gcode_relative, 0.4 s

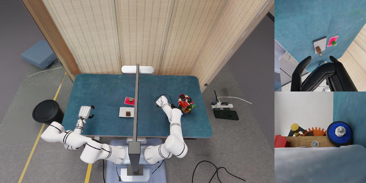R 438 -436 74, -19 -98 0, 2 0 -100, 47, tips -27 91 128, -43 128 148, -35 73 84, -48 74 69, -61 80 56. L 349 352 213, 31 -64 -70, 90 -4 44, 44, tips 30 87 121, 52 127 139, 44 73 82, 57 75 69, 70 80 55. Camera -156 -2 1303, 54 -1 -84, -1 -100 1

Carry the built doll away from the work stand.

T1 G91 G1 X0.8 Y-1.7 Z-0.9 A-0.4 B-0.1 C0.0 S0.0
T2 G91 G1 X0.0 Y0.0 Z0.0 A0.0 B0.0 C0.0 S49.9
